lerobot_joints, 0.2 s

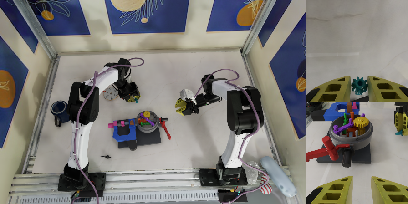R joints 5 109 66 -52 -65 -95, 297 -125 107, -12 90 -42, 99 13 -1, 19. L joints -20 131 103 -56 25 -36, 404 78 33, -8 -42 -90, 27 -88 39, 17. Camera -175 -7 977, 51 0 -86, -3 -100 -1
{"right_j1.pos": 5.2, "right_j2.pos": 108.8, "right_j3.pos": 65.7, "right_j4.pos": -51.9, "right_j5.pos": -65.3, "right_j6.pos": -94.7, "right_grip.pos": 20, "left_j1.pos": -20.3, "left_j2.pos": 131.1, "left_j3.pos": 102.8, "left_j4.pos": -56.2, "left_j5.pos": 25.4, "left_j6.pos": -35.6, "left_grip.pos": 19}

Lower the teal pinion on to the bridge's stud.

{"right_j1.pos": 6.3, "right_j2.pos": 105.8, "right_j3.pos": 62.7, "right_j4.pos": -42.0, "right_j5.pos": -64.6, "right_j6.pos": -85.9, "right_grip.pos": 20, "left_j1.pos": -20.3, "left_j2.pos": 128.5, "left_j3.pos": 102.4, "left_j4.pos": -52.3, "left_j5.pos": 34.2, "left_j6.pos": -48.7, "left_grip.pos": 0}
